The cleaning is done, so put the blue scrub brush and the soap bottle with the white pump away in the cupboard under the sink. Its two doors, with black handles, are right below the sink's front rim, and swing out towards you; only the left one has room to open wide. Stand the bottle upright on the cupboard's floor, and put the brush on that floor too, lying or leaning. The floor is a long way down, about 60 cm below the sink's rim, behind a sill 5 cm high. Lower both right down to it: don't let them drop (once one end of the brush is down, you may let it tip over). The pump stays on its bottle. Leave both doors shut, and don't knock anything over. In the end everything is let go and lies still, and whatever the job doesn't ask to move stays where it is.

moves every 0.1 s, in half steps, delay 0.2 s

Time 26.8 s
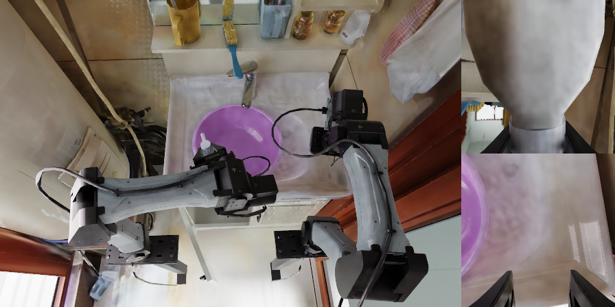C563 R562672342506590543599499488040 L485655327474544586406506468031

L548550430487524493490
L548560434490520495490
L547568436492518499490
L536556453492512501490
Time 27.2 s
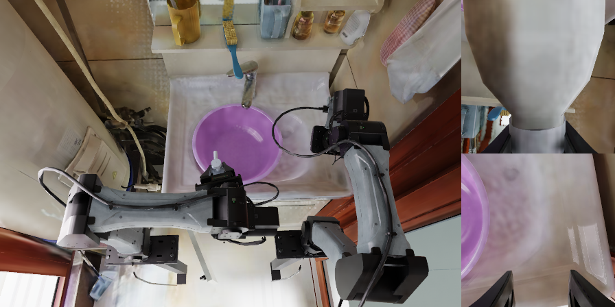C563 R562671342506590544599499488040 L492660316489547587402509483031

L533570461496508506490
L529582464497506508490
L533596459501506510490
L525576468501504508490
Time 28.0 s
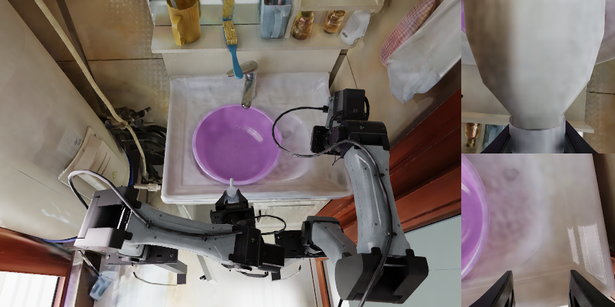C563 R562671342506590544599499488040 L501679307497546589401508492031

L503576484507502509490
L501580488510502505490
L499596488511504509490
L495578488509502511490
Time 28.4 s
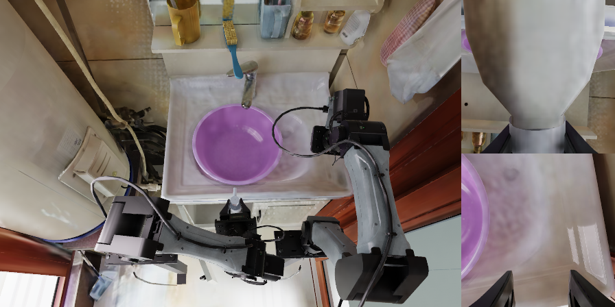C563 R562671342506590544599499488040 L503690305497543590400506494031

L491576491509502511490
L492580495509504507490
L490596497509504509490
L486576497509502513490
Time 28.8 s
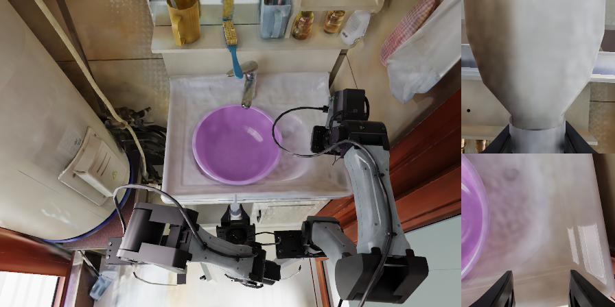C563 R562671342506590544599499488040 L503702305497539592400505495031

L484574501507502513490
L488580503507502509490
L485594507507502511490
L479574506505502514490
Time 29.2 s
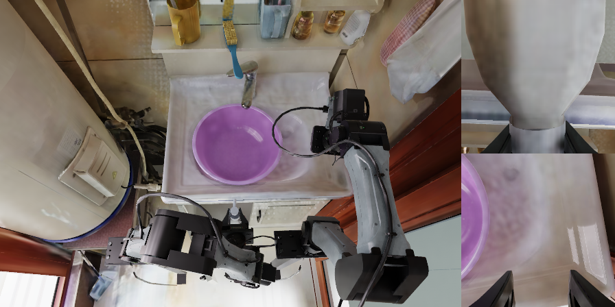C563 R562671342506590544599499488040 L502714306498536593400504496031

L475574510505502514490
L477580514505500512490
L472596520505498516490
L468574518503498518490
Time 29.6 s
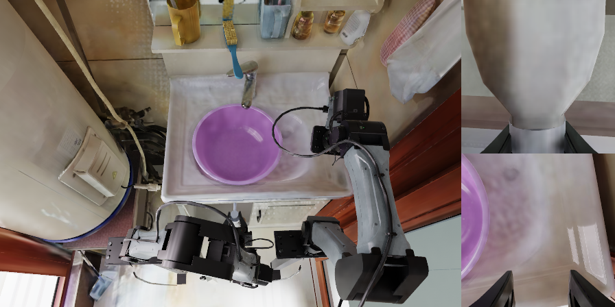C563 R562671342506590544599499488040 L502725307499534594400505497031

L466572517503498516490
L466576517503498514490
L458594521503498516490
L459574517503498518490
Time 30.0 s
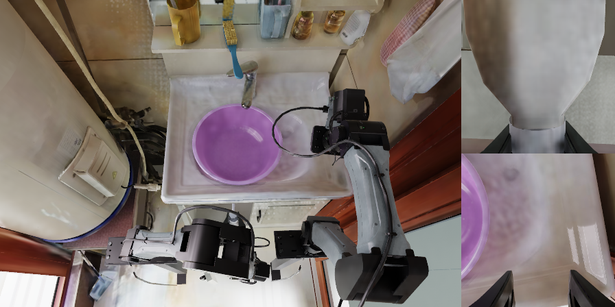C563 R562671342506590544599499488040 L500736309497534594400504496031

L459570517503498516490
L458574519503498514490
L452590522503496512490
L454570518503496516490
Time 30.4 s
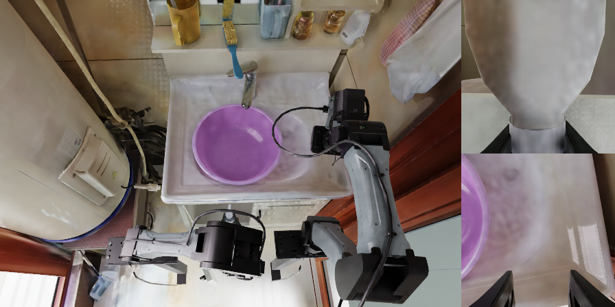C563 R562671342506590544599499488040 L497747312495533594400503494031

L454568518503496514490
L458572521503496510490
L454586526505494508490
L454566520505496512490
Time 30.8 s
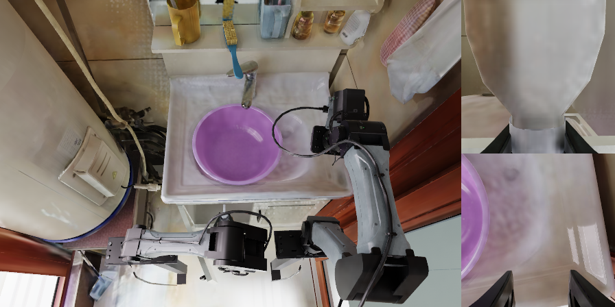C563 R562671342506590544599499488040 L492756315492533594400500491031

L448566522505496516490
L452570526505494514490
L449582532505492510490
L452562522505494512490
